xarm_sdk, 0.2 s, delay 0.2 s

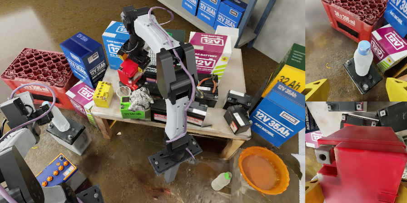R 368 -205 267, 23 11 -97, -82 -52 -26, 71. L 376 221 187, 80 -1 -60, -2 -100 0, 64. Camera -204 2 850, 51 -27 -82, -47 -88 0
right.set_servo_cartesian([368.2, -205.3, 266.6, -165.2, -1.6, -58.1])
right.set_gripper_position(643)
left.set_servo_cartesian([375.9, 221.3, 187.5, -179.6, -53.4, -1.5])
left.set_gripper_position(577)

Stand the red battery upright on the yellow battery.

right.set_servo_cartesian([408.3, -143.4, 258.5, -166.7, -0.3, -47.1])
right.set_gripper_position(287)
left.set_servo_cartesian([375.8, 221.3, 187.4, -179.6, -53.3, -1.5])
left.set_gripper_position(583)
